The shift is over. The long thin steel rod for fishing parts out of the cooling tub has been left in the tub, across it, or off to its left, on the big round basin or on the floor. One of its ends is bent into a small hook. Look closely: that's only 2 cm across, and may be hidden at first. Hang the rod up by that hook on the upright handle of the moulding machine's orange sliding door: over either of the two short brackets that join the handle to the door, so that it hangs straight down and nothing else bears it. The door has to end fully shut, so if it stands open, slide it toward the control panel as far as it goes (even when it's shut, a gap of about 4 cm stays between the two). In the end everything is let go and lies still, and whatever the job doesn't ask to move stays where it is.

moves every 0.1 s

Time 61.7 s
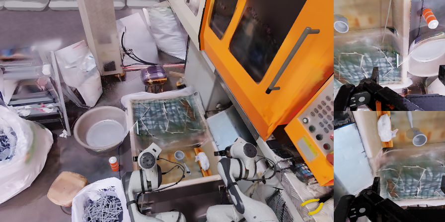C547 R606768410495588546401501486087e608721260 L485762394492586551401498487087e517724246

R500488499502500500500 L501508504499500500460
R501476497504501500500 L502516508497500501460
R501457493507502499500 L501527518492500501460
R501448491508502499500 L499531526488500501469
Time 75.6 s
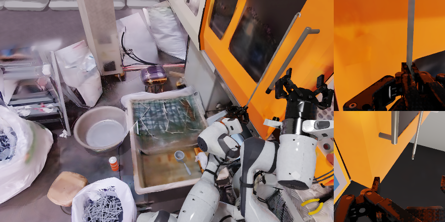C547 R613579376524456587404500527087e588712272 L615672425573500568432498573007e522699284

L520509532503498501492
L519507529503498501492
L521504518503498501492
L523505513
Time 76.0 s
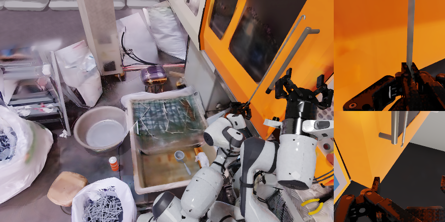C547 R613579376524456587404500527087e588712272 L624675435572499570430495572007e525697298

L524504506
L522501503
L517501497
L514502492
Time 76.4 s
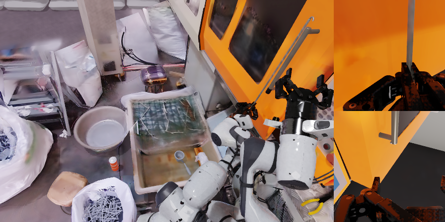C547 R613579376524456587404500527087e588712272 L632676436571499570430495571007e527696305

L507503489
L504502488
L500501493
L500502497
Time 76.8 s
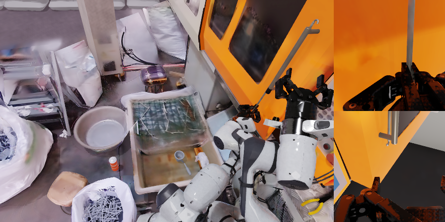C547 R613579376524456587404500527087e588712272 L634677432571499570430495571007e527696304

hold
hold
hold
hold
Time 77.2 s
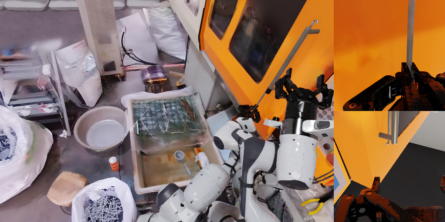C547 R613579376524456587404500527087e588712272 L634677432571499570430495571007e527696304

hold
hold
L501500496
L502501493500501500492
L502502491
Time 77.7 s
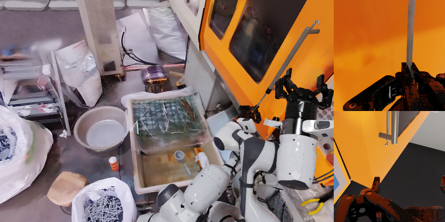C547 R613579376524456587404500527087e588712272 L634677431571499570430494571007e528696303

L502504491501501501492
L501504494
L500505496
L500506498499501500492
